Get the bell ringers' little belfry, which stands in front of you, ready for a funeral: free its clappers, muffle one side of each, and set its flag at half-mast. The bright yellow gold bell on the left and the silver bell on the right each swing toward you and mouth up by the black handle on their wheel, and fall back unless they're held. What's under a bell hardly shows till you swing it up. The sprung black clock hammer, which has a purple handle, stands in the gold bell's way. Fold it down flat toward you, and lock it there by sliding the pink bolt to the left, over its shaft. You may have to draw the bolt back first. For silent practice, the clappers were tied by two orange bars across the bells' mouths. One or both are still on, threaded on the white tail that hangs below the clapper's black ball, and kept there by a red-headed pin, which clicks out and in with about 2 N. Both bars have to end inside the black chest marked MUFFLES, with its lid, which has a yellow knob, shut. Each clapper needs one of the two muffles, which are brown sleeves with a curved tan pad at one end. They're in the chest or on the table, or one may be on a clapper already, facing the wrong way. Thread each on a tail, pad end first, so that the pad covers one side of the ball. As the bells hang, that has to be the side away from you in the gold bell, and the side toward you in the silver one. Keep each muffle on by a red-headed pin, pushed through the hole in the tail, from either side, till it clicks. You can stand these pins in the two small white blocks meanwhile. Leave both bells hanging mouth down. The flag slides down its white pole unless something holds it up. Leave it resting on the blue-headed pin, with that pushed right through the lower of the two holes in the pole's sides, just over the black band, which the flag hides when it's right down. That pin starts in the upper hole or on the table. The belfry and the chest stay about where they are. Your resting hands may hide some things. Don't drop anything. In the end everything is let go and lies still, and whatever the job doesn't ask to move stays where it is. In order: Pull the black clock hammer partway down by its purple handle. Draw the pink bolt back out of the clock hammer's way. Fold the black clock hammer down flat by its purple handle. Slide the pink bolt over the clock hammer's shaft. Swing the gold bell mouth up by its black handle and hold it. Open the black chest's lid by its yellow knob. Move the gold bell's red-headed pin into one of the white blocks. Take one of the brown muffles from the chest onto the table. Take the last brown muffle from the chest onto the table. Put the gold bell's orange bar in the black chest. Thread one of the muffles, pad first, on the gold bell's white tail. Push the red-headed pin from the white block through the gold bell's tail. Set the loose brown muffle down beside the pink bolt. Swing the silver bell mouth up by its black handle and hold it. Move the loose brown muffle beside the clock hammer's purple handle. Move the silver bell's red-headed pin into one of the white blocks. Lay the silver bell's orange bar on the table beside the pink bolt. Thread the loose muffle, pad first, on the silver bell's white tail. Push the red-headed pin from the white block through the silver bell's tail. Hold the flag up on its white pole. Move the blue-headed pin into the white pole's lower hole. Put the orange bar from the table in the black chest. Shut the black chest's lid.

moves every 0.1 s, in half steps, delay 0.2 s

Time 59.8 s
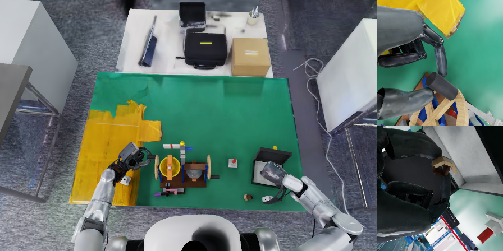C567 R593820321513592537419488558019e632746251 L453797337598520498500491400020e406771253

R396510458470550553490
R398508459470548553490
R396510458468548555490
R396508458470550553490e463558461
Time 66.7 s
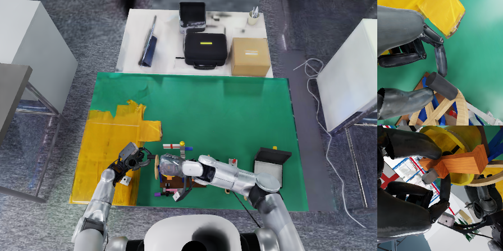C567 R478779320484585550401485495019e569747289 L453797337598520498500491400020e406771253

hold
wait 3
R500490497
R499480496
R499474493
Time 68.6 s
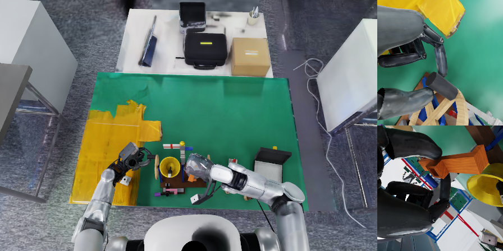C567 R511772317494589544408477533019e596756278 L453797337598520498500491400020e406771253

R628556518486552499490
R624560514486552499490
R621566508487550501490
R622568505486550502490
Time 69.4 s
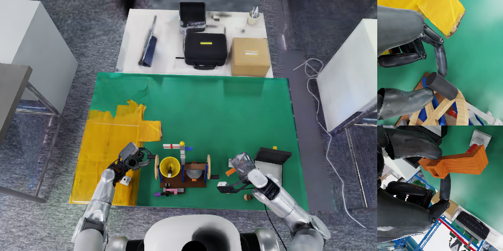C567 R561795324517596523456486589019e615765250 L453797337598520498500491400020e406771253

R621564519498552501490
R620564522502550499490
R616562526505548496490
R602560522505542496490
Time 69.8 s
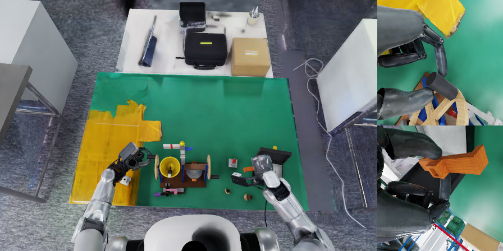C567 R585808328522596516492486599019e615768242 L453797337598520498500491400020e406771253

R584556520505536496490e463524498
R546532510503520497490e469520498
R506512500500506503490
hold
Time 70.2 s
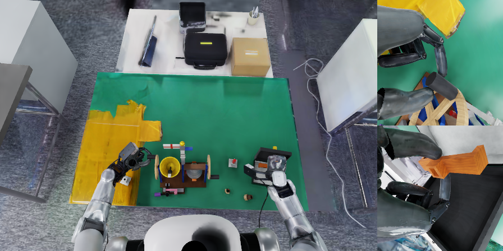C567 R602818332529595512516482597019e612770240 L453797337598520498500491400019e406771253

hold
hold
R503518500
R502534499
R499544498
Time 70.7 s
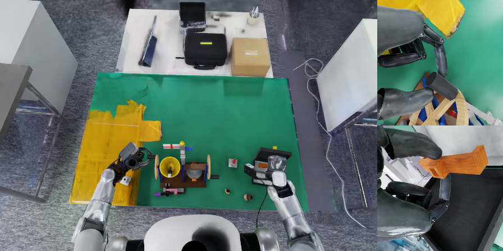C567 R602819332529595513516482597019e610771240 L453797337598520498500491400019e406771253

R497544500502498499490
R497534500e476512500
R499526498e476512500
R499514498
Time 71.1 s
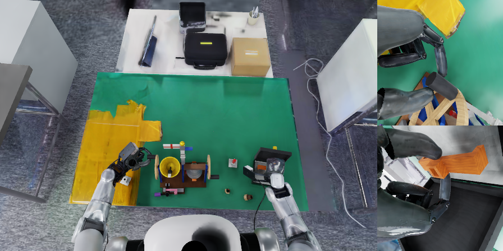C567 R602827332530594514515481597019e608773241 L453797337598520498500491400019e406771253

R499504498
hold
hold
hold
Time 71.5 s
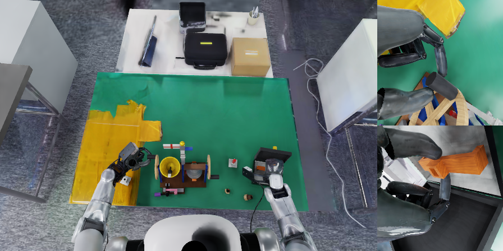C567 R602829332529595514515481597019e605774240 L453797337598520498500491400019e406771253

hold
R500500500500500500515
R500500500500500500515
R500500500500500500514
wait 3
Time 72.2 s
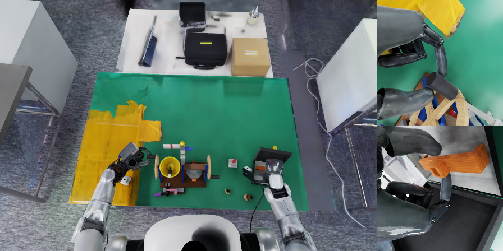C567 R602829332529595514515481597026e606774240 L453797337598520498500491400019e406771253

hold
R496484498
R490466495
R480452483501500507500
R472450468500498516500
R459470427502492541510
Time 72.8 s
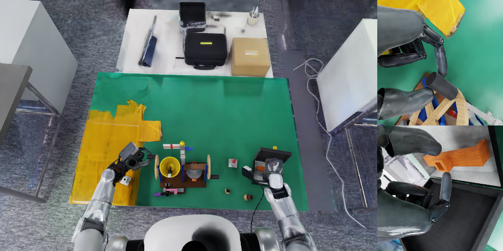C567 R599823331527595513516482597026e607774236 L453797337598520498500491400019e406771253

R449488390503490564510e509496383
R454512372501484571506e508486376
R454524375502480575500
R464528393502482560500
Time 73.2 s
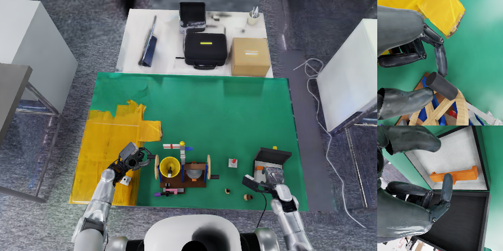C567 R587819309476596517512485598034e609772218 L453797337598520498500491400019e406771253

R467526411503486543500
R480516453501492523500
R497510484
hold
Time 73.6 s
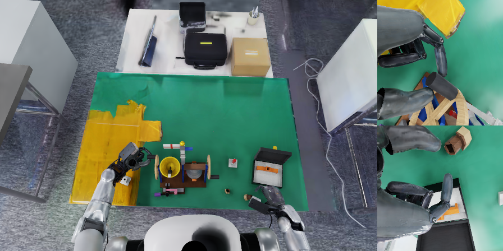C567 R581823295451586515508487599034e609770208 L453797337598520498500491400019e406771253

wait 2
R492510499500506500500
R482522500499510498500
R474530501500508500496
R477528504
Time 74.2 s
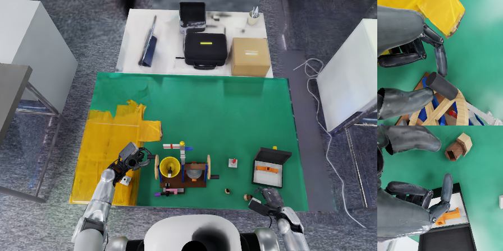C567 R580825295452586517511487598034e606771208 L453797337598520498500491400019e406771253

R480524504
R483520505
R490514504500502500493
R496508501500502500493
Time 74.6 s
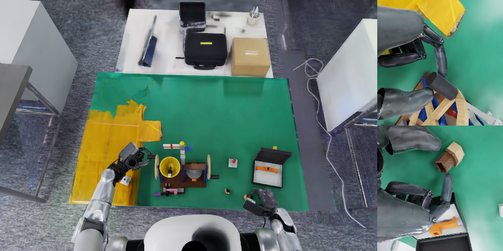C567 R576830296452586518513486598032e603773209 L453797337598520498500491400019e406771253

R498504501500500500473
R498502501500500500476
R497500500500500500485
R499500498500500500485
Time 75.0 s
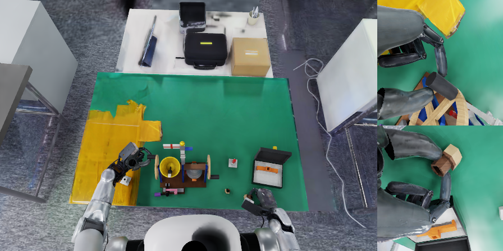C567 R576831297452586518513486598019e602773209 L453797337598520498500491400019e406771253

R499500498500500500485
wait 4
R498484501
R498466501
R486446505503490497490
R471432509505480496490
R438422517511458491490
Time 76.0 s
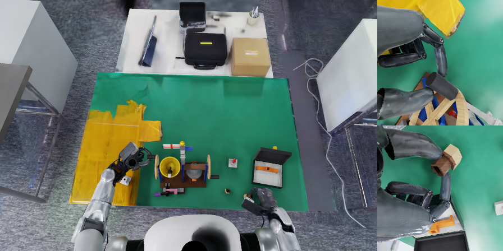C567 R573823297452586517508486599019e605772210 L453797337598520498500491400019e406771253

R411420525517442485490
R398416529522436483490
R396416527525436480490
R393416527530438476490
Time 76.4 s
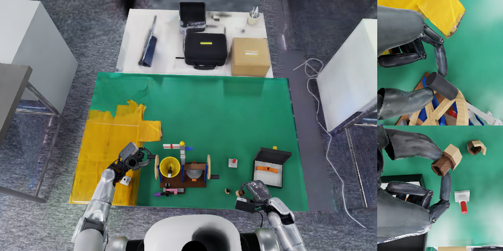C567 R558809300455589508473478594019e609772219 L453797337598520498500491400019e406771253

R390416530534442478490
R389418531538446477490
R386420534543450476490e468488630
R382422529546454473490
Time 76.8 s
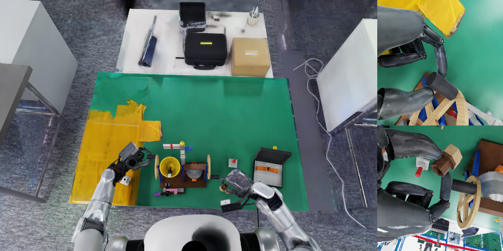C567 R532792305470594514429468563019e607771243 L453797337598520498500491400019e406771253

R379426526550458469490
R373430513556460470490
R368438502559462470490
R369444485563466474490
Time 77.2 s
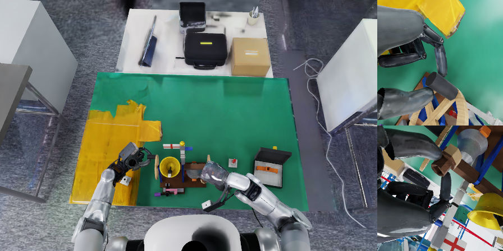C567 R511780309483591538410470531019e596767264 L453797337598520498500491400019e406771253

R368444475567466476490e411426599
R384456469561470481490e418420588
R401460475561474484490
R444488491535484491490
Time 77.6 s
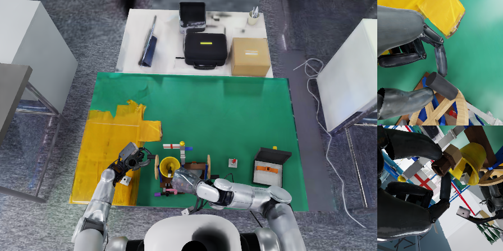C567 R486771305484568571402480498019e580758281 L453797337598520498500491400019e406771253

R477510507509494498490
R499514514e502482511
R501504504e503482513
R502498506
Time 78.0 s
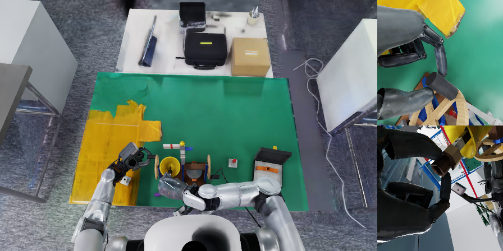C567 R478771304482558579402484489019e573751287 L453797337598520498500491400019e406771253

hold
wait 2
R501508507502498499490
R502516511
R505520514
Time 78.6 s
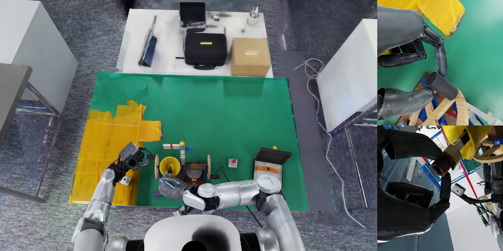C567 R478771305481558579402484488019e573749288 L453797337598520498500491400019e406771253

R505520514
R503516513
R501514513
R499508514493500501490
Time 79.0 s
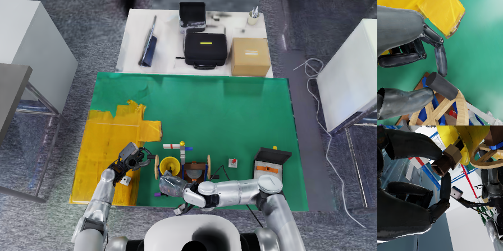C567 R479774308481558579402485487019e574750288 L453797337598520498500491400019e406771253

R500504516486500499490
R500502521484500500490
R500504524484500500490
R500510524489500499490
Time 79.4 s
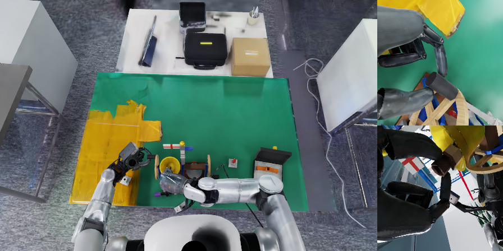C567 R479776311481565573402484488019e574749288 L453797337598520498500491400019e406771253

R499510520492500499490
R499512514
R499512511
R500508506
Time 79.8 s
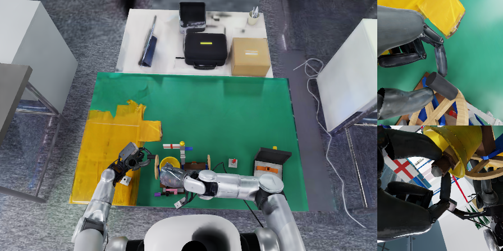C567 R479779315481569570402484489019e574749289 L453797337598520498500491400019e406771253

R500504500
hold
hold
R499500498500500500525
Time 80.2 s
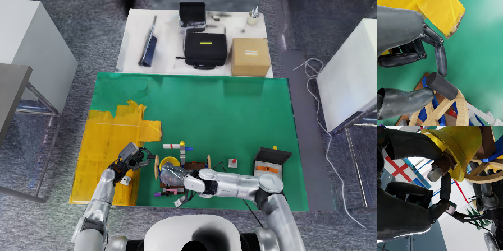C567 R479779316481569570402484489019e574749288 L453797337598520498500491400019e406771253

R499502498500500500525
R499500498500500500517
R500502500500500500505
hold
hold
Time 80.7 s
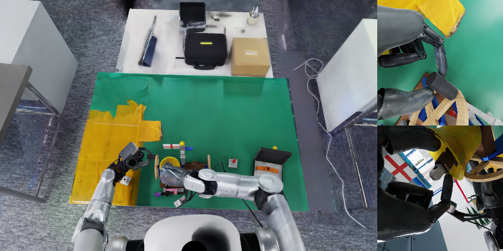C567 R478779315480568570402483489035e574749288 L453797337598520498500491400019e406771253

hold
R506490489
R509478476
R509462465
R510452460
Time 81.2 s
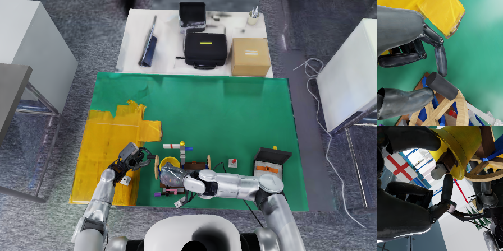C567 R479778313481569570402484489036e575749288 L453797337598520498500491400019e406771253

R540466476492506499495
R570482497485512498495
R605504522478520493500
R624514532472526493500
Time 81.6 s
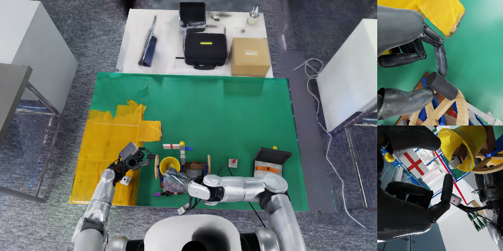C567 R487771308485573566401485494035e582749288 L453797337598520498500491400019e406771253

R634520537472528493500
R632522535473524494500
R632528538478524496500e591500458
R632530541480524496500e584496456
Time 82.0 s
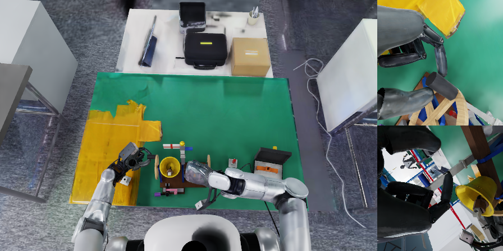C567 R516776315501587549402492516035e601749282 L453797337598520498500491400019e406771253

R622544547480522496500
R612554558485522498500
R597574561487520498500
R584588562490518498500
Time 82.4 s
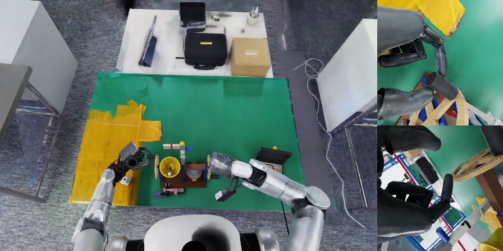C567 R537784324508592539405496530035e612748276 L453797337598520498500491400019e406771253

R569604551495516497500
R558612542499514496500
R541596525500508497500e482520497
R530576516500506497500
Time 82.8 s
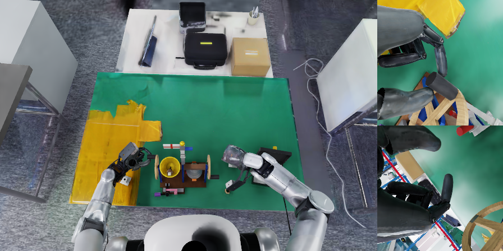C567 R553805335514593534409499541035e614750273 L453797337598520498500491400019e406771253

R514538509
R501510502
R496496501
R497496503
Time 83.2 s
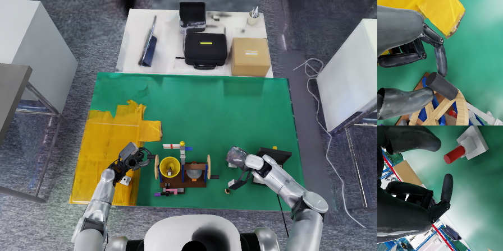C567 R557814337516593533410500543035e611753273 L453797337598520498500491400019e406771253

R497498503
R497498503
R496496501
R496496501
R496496501
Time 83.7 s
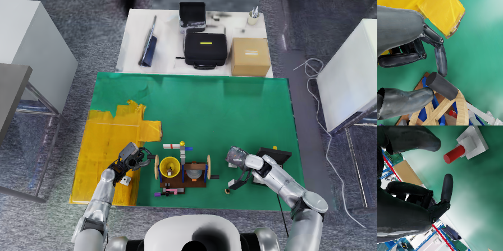C567 R557815338516593534410500543035e610753273 L453797337598520498500491400019e406771253

R498498501
hold
R497496503
R497496503
R500510506
R504524510
R504534510
R501536510
R499530508
R498522507
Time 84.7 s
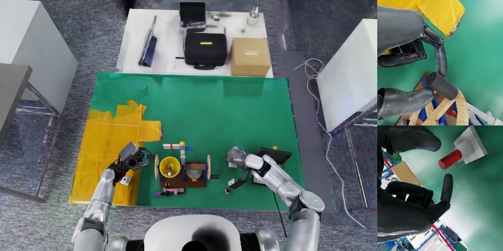C567 R558820340516593534410500544035e608754274 L453797337598520498500491400019e406771253

R497510505
R496502501
R496498501501500502467
R497498500501500502467
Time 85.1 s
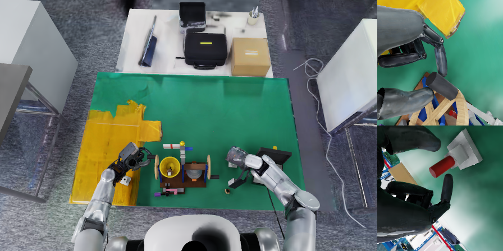C567 R559824341516593534410500544024e606756274 L453797337598520498500491400019e406771253

R497498500500500500490
R498498501500500500490
R497498503501500502490
R497498503
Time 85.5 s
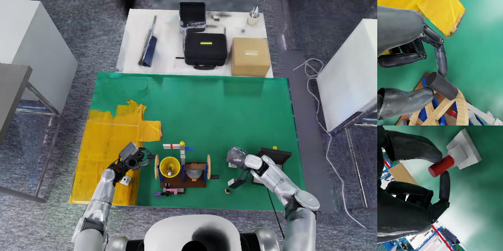C567 R558824340516593534410500544014e606756274 L453797337598520498500491400019e406771253

hold
hold
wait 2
R498488501
R498480501
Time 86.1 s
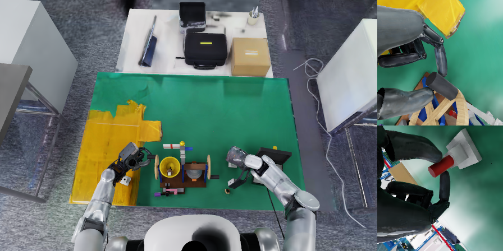C567 R558824340516593534410499544014e606756274 L453797337598520498500491400019e406771253

R501470502
R503464503
R496450498500504506490
R491438492496506511490
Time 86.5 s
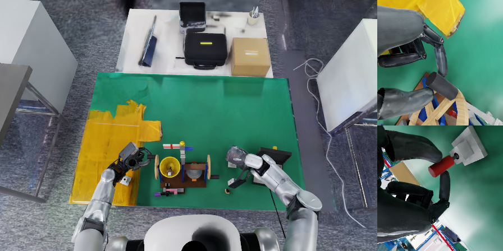C567 R557817340515593534410499544014e609754273 L453797337598520498500491400019e406771253

R473414478491516532490
R458394468485524550490
R457390460481528557490
R461392462478532557490
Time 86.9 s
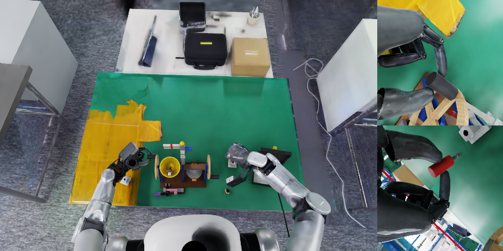C567 R551801336497596526418483554014e614753270 L453797337598520498500491400019e406771253

R455402465474530558490
R446410465471528560490
R426428461468524560490
R409440457463520561490
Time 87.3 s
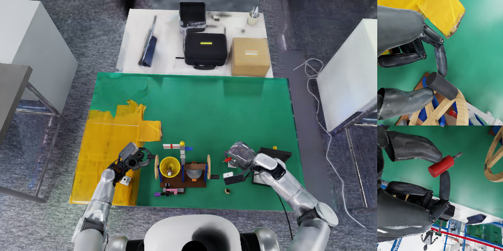C567 R539778329455589511449464578014e615758262 L453797337598520498500491400019e406771253

R395454454459516563490
R390460453458514561490
R384478453454516557490
R381492456450518552490
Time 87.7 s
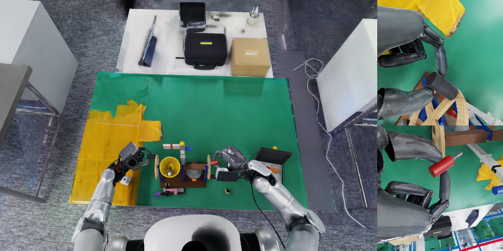C567 R522769321425566498473471592014e605768256 L453797337598520498500491400019e406771253

R384526459446526539490
R390554463446530526490
R421548474465518515490
R447530485485506508490
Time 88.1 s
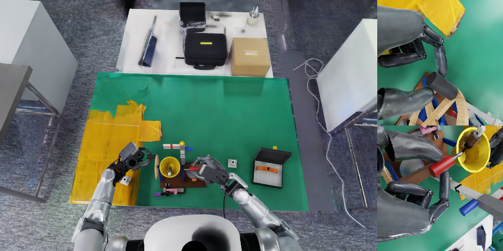C567 R498775314408540496498505600014e585778247 L453797337598520498500491400019e406771253

R478512496
R490502495
hold
hold
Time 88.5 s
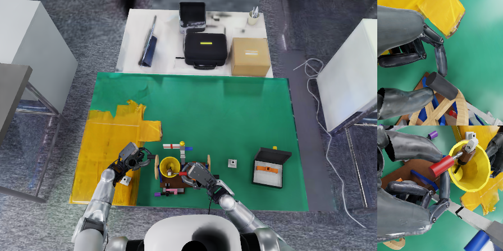C567 R493778313407538496500509600014e578780244 L453797337598520498500491400019e406771253

R499498498e509498511
R500496500e528492529
R504498502e533488535
R504500502e520492520
hold
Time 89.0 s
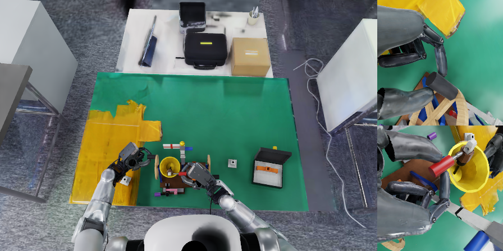C567 R493777313407537497500510600014e580779246 L453797337598520498500491400019e406771253

hold
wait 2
R492500499503500503490
R485500498504502505490
R482500497
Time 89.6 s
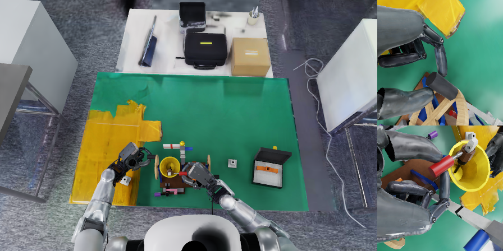C567 R493777313407537497500508600014e581779248 L453797337598520498500491400019e406771253

R482500497
R483500499
R483500499
R484500500
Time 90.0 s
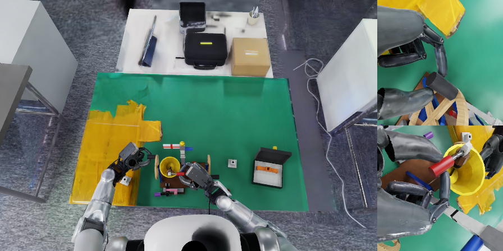C567 R490777313407536498500507600014e579779248 L453797337598520498500491400019e406771253

R482500500
R483500499
R486500499
R492500499
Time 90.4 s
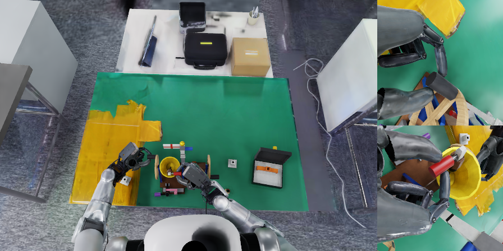C567 R487777313407536498501507600014e577779249 L453797337598520498500491400019e406771253

R494500500
hold
hold
hold
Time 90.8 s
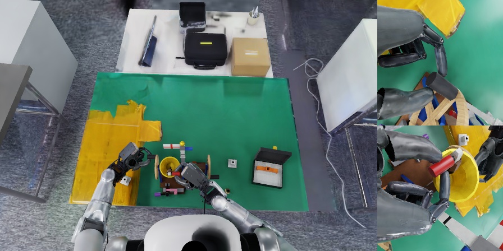C567 R485777313407536498501507600014e575779249 L453797337598520498500491400019e406771253

R500500500500500500521
R500500500501500502521
R500500500500500500514
hold
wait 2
